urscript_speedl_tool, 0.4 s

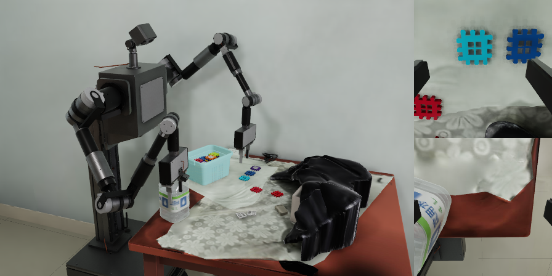R -117 702 1312, 1 100 1, -36 1 -93, 82. L 185 771 1818, -1 100 1, 51 0 86, 65. Camera 881, 0 34 94, 100 0 0

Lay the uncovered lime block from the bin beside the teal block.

speedl(in_tool([0.000, 0.000, 0.000, 0.00, 0.00, 0.00]), a=5) # right
rq_move(1) # right
speedl(in_tool([0.039, 0.019, -0.135, 0.00, 0.00, 0.00]), a=5) # left
rq_move(52) # left
